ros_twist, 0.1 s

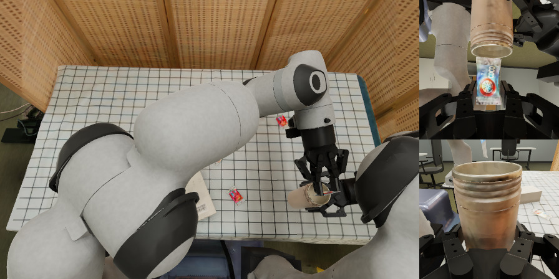R 251 -317 148, -14 94 -31, 99 15 0, 63. L 261 -311 287, -87 -26 -42, 29 -96 -1, 33. Camera 149 -17 863, 36 1 -93, 5 -100 1

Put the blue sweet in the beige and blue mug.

right_twist: {linear: {x: 0.000, y: 0.000, z: 0.000}, angular: {x: 0.00, y: 0.00, z: 0.00}}
right_gripper: {position: 0.023}
left_twist: {linear: {x: 0.002, y: 0.000, z: -0.050}, angular: {x: 0.00, y: 0.00, z: 0.00}}
left_gripper: {position: 0.000}
